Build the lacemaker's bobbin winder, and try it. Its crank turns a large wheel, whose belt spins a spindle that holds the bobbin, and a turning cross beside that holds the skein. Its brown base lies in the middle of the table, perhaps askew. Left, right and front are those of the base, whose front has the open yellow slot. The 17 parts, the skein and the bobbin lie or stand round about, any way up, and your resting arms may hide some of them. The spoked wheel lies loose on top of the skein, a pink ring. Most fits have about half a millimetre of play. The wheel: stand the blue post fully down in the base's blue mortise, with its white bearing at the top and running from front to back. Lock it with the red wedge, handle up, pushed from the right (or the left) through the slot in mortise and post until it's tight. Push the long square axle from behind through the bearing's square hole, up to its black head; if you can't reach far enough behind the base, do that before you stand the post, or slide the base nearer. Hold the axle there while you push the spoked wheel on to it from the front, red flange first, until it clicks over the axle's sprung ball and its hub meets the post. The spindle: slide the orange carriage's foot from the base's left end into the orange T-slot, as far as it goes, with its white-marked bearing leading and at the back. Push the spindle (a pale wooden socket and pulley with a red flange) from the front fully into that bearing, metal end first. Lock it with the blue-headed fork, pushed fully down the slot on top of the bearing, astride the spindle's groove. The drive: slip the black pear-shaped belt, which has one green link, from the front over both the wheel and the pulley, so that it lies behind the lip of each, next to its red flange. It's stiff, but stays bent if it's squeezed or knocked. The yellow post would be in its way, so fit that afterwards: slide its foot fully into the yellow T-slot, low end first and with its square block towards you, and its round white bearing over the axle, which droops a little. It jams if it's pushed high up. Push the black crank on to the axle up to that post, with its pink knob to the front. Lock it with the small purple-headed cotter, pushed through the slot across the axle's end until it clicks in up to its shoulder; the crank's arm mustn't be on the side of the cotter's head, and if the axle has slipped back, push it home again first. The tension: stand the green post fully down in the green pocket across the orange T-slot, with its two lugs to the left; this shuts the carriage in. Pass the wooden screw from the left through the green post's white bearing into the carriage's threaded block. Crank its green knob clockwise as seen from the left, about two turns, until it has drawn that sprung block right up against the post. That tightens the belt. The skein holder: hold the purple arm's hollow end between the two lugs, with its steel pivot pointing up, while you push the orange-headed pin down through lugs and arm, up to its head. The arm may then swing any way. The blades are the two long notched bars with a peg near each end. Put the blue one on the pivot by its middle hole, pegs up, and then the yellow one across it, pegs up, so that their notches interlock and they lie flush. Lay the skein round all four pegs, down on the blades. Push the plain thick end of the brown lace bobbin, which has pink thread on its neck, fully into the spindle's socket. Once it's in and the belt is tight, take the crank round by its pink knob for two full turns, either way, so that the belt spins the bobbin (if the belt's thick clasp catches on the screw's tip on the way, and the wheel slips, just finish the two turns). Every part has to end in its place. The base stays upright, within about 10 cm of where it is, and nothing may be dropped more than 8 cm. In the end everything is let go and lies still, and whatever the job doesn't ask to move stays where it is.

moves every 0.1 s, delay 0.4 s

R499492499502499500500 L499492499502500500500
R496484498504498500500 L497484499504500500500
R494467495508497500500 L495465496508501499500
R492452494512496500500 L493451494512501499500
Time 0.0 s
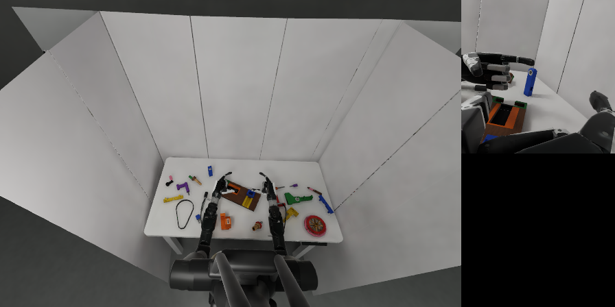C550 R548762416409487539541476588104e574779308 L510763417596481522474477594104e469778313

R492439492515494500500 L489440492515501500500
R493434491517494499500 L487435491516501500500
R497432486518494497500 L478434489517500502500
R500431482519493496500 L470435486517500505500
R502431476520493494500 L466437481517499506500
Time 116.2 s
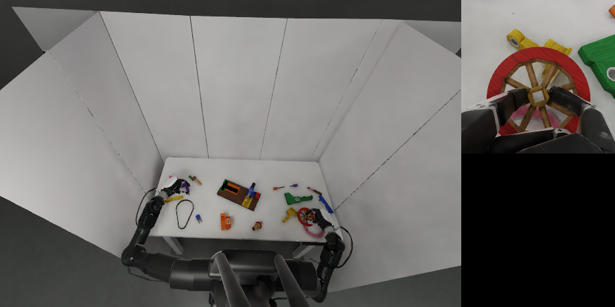C550 R618778367434571525525489596021e607774276 L441759400571570505513479597030e396742304

R460455500508491532490e483506508
R461459500504490532490
R461462503501490533490
R460463505500491533490
R462469507498492529490e474505510
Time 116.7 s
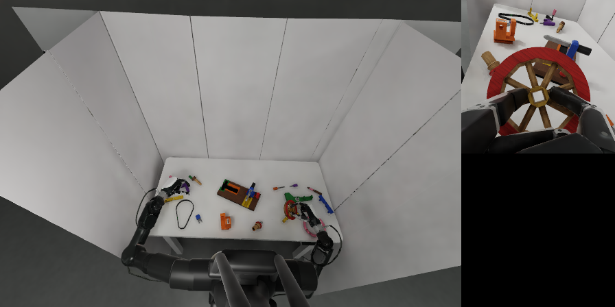C550 R593761370406525522515475596021e597779280 L441759400571570505513479597030e396742304

R464474508496492526490e493501500
R460481510493491525490
R456486512491490524490
R446489515488488524490e500500506
R440490517487487525490e488501514
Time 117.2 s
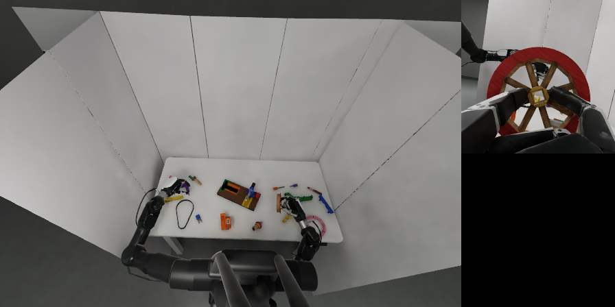C550 R574745373405468507513482598021e584782286 L441759400571570505513479597030e396742304

R435492518488487522490
R435491520489488521490
R440490520490489518490e466498525
R444491519491490515490e472496524
R461492513494494510490
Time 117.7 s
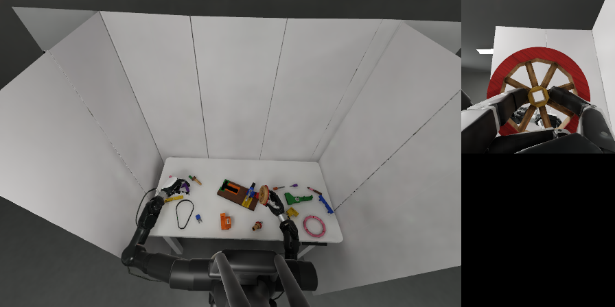C550 R550739381428431502499504600021e581782289 L441759400571570505513479597031e396742304

R476493509497496506490
R491494505499499504490e502498509
R500495503e508499506
R502497500
R505497501
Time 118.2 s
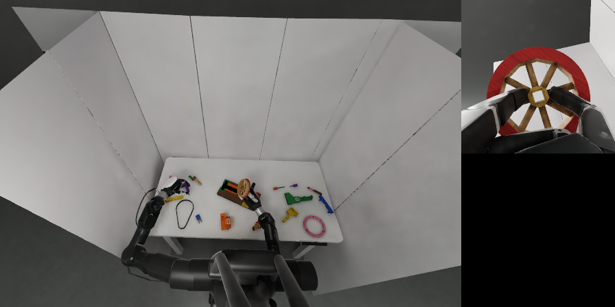C550 R525738390447415505481518597021e567782298 L441759400571570505513479597031e396742304

R506497502
R506497502
R505497501
R503498500
R502498500
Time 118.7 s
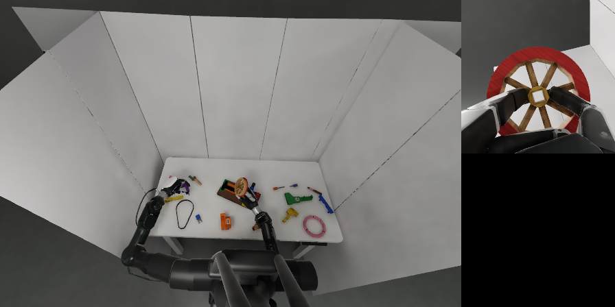C550 R522737391450414506480518596021e567782300 L441759400571570505513479597031e396742304

hold
hold
hold
hold
hold
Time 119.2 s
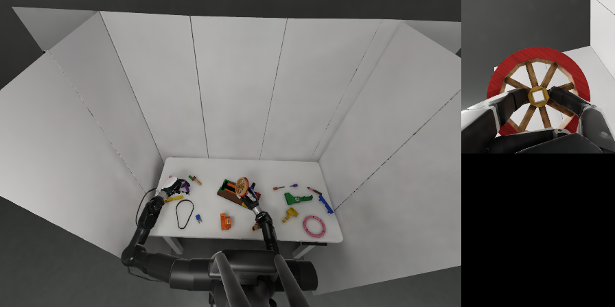C550 R523737391450414505480518596021e567782300 L441759400571570505513479597031e396742304

L506495498500500499500
L511490495501501497500
L525477491503502494500
L535469489504503492500
L547462487505505490500
L552460488506505488500
L558462490506506487500
L561463491506506486500e511506520
L564465492506507485500e505494524
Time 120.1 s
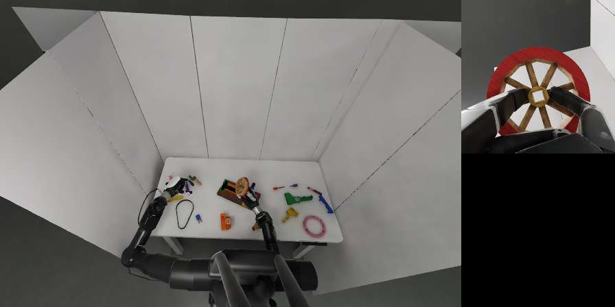C550 R523736391450414505480518596021e567782300 L450750396577563505513476596031e396742304

L563469492506508487500
L564475495505509487500
L567478497504509485500e529513537
L566489502503509485500e535518535
L563498505503509487500
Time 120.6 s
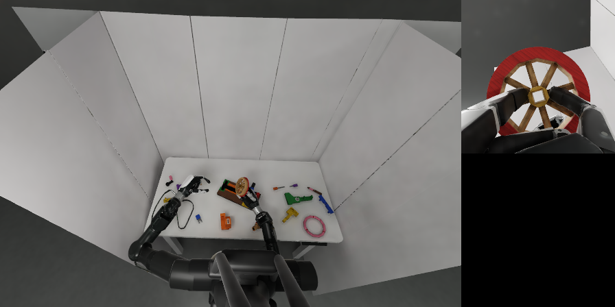C550 R523736391450414505480518596021e567782300 L477733391591542503513465593031e401746311

L551506507501506491500
L541510506500504494500
L527507504500502497500e513500514
L517504502e503493512
L508501501
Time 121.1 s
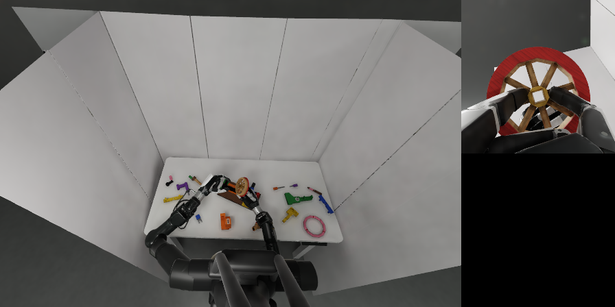C550 R523736391450414505480518596021e567782300 L505729390597522492516458589031e414751324

L502499501
L500498501
hold
hold
hold
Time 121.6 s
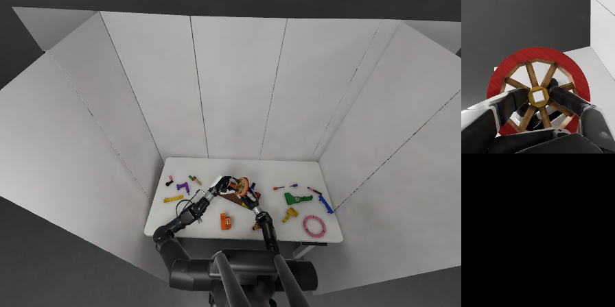C550 R523736391450414505480518596021e567782300 L515732391598518490517458589031e421753329

hold
L503501501
L506503502
L508504501
L509504500e500493508
L509503500e499490509
L508503500
L506502502
L507502501
L505501500e499494506
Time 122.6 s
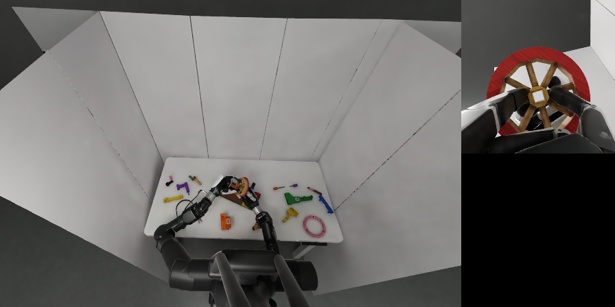C550 R523736391450414505480518596021e567782300 L518733392598517490516458589031e422753331

L504500499e498493505
L502500499
hold
L501500498
L501500498
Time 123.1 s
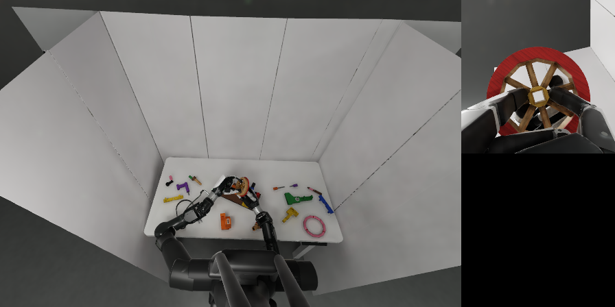C550 R524736392450413506480517596021e567782300 L520734392598517491516457589031e422751333

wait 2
L501501500499500500496
hold
L502501500500500500492
L502501500500500500493e497491506
L502501500500500500476e497491505
L501500500500500501479
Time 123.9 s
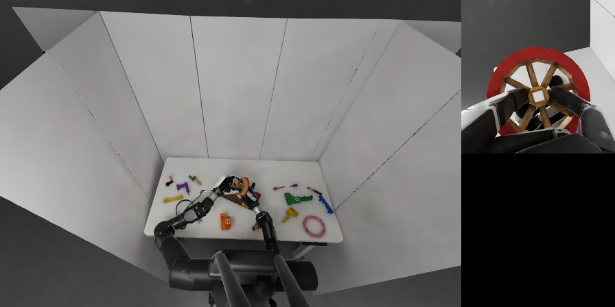C550 R524736392450413506481517597021e567782300 L520734392598517490516457589031e422750334

L501499500500500500483
L501499500500500500483
L501499500500500500483
hold
hold
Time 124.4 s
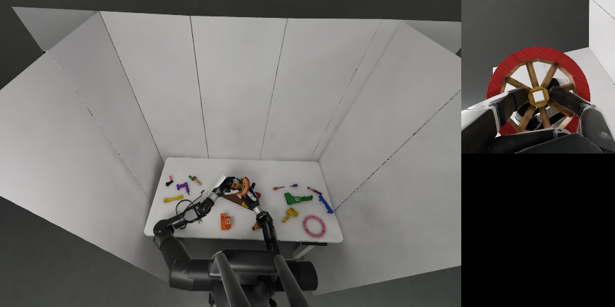C550 R524737392450414506481518597021e568782300 L521734392598517491516458589021e421748335

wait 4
R499500500501499500519
R499500500500499500519
R499500500500500500515
R501500501500501499505
R501500501
hold
hold
hold
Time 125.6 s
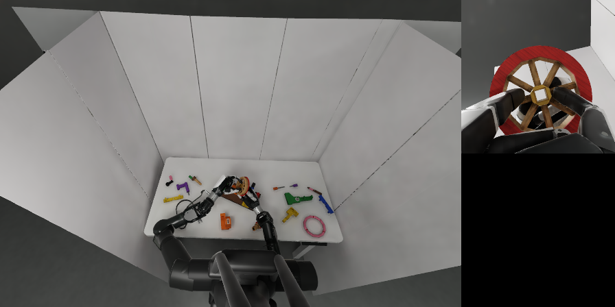C550 R524737392450414505480517597029e569782300 L520734393598517491515458589021e421748335

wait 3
R505499500
R509498500
R517497501e527498505
R525496503e536497507
R529500507502501496500
R530501509502500494500
R525503512505499486500e550484520
R520507516508499478500e559476528
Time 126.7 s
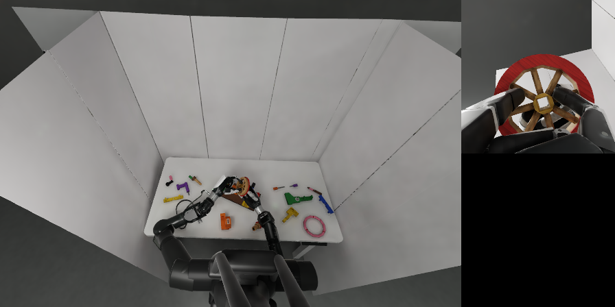C550 R527735391451413505479517596030e573781301 L521735392598518491516458589021e421748335

R516510520512499471496
R514512522513499467500
R514513523513498467500e549458535
R513515522513498467500e545454535
R512518523514498465500
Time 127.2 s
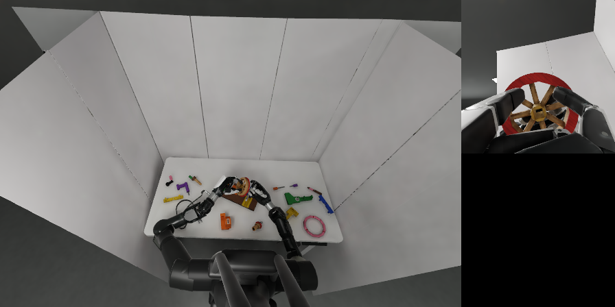C550 R537737395432426497481514597030e594774308 L521735392598518491516458589021e421748335

R512519523514497466500
R512519523513497467500
R511520523513498468500
R510523521513498469500
R509526520512497470500e505467523
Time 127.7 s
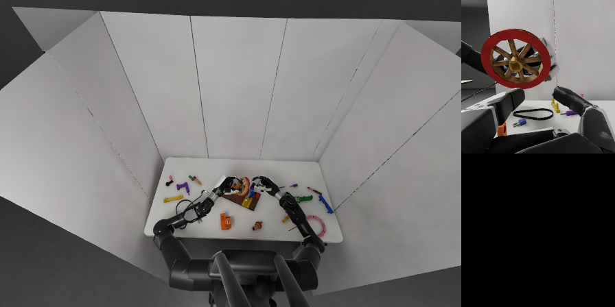C550 R542747404404479484482504598030e614757322 L521735392598518491516458589021e421748335

R506526517510498475500e501475519
R505525515508499480500
R502518509504499489500
R501513505502500496500
R501506503
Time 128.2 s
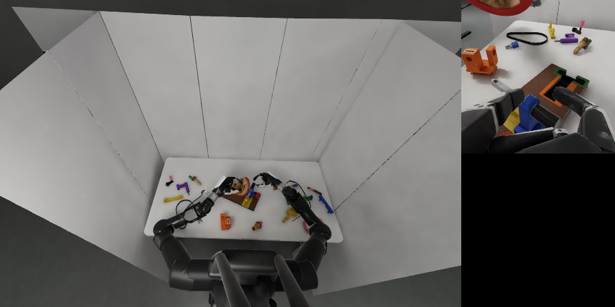C550 R546761413409537481477495597030e618743333 L521735392598518491516458589021e421748335

R500502501
hold
hold
hold
hold
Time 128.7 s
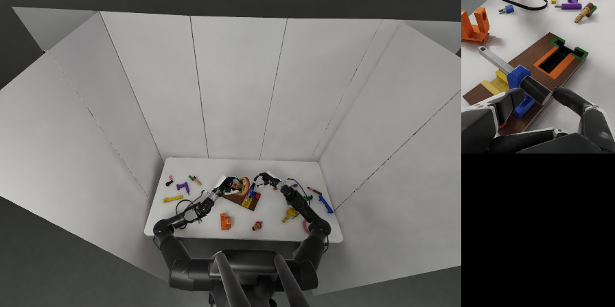C550 R548768416417552483476493597030e618740336 L521735392598518491516458589021e421748335

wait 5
R501504500
R501507500
R501511500
R500512499499501500500
R500511498
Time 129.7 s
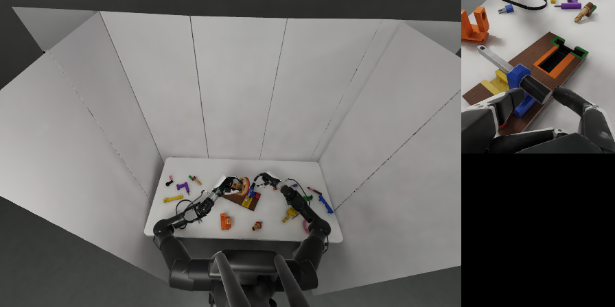C550 R548768417416552483476493597029e617740336 L521735392598518491516458589021e421748335

R500508498
R499505496
R498503493
R499503494
R498503494499499499500
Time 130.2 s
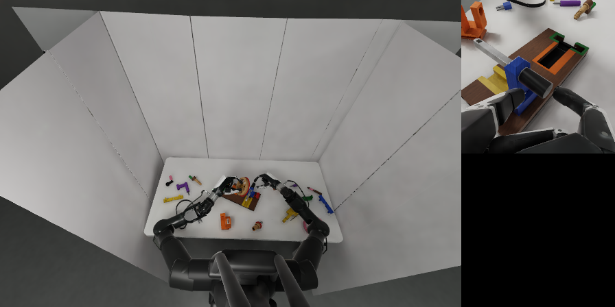C550 R548772417416551484477493597029e617742335 L521735392598518491516458589021e421748335

R498503495
R498502495
R498502495
R498502496
R498502496
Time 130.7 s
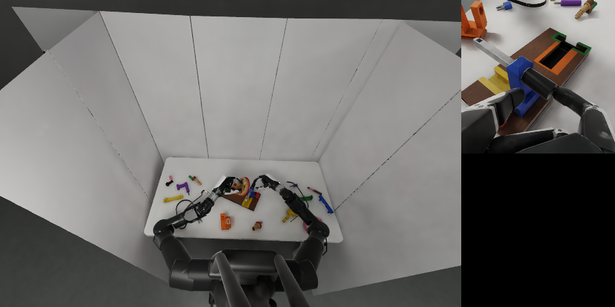C550 R547773415415551484478493597029e617743334 L521735392598518491516458589021e421748335

R499502496
R499502496
R498502496
R498502496
R499502497
R499502497
R499502498
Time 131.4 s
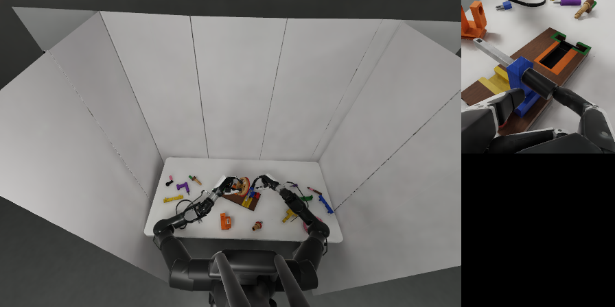C550 R547773415416551485478493597029e617743334 L521735392598518491516458589021e421748335

R499502498
R499502498
R499502499
R499502499
R499502499
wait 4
R500502499
L499502499504501503490
L499504498507502505490
L500511496515504511490
L500516496522506516490
L500519496525507519490
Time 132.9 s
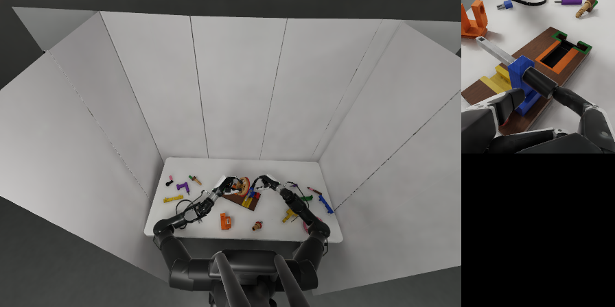C550 R548773415416552484478493597029e617743334 L521735392598518491516457589021e421747335

L499521496527506521490
R499501499 L499519496528506521490
L499519496528507521490
L499518497529507520490
L499516497529507520490
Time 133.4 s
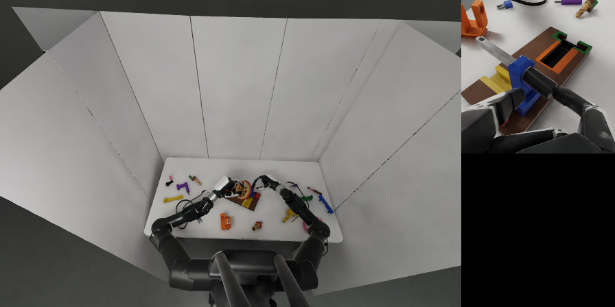C550 R548773415416552484478493597029e617743334 L522740389590542493536434566021e419744336

L500516497528507520490
L500515497528506520490
L501515496529507520490
L501515494529507520490
L502514493529507519490
